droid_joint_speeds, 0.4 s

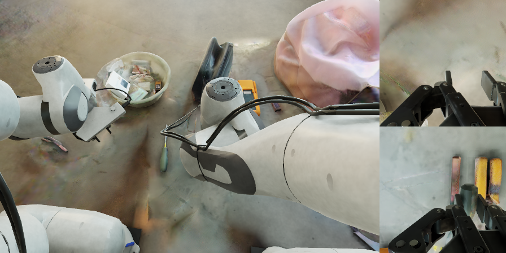R joints 7 -11 32 -157 7 149 23, 319 -22 116, 3 0 -100, -14 99 0, 23. L joints 2 -15 17 -164 4 149 -40, 331 359 101, -2 -4 -100, -80 60 -1, 43. Camera 1 -4 853, 47 8 -88, 14 -99 -1

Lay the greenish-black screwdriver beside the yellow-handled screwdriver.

[0.09, 0.61, 0.17, 0.30, -0.74, 0.18, 0.89, 1.00, 0.28, 0.36, 0.31, 0.36, -0.09, 0.03, 0.04, 0.50]
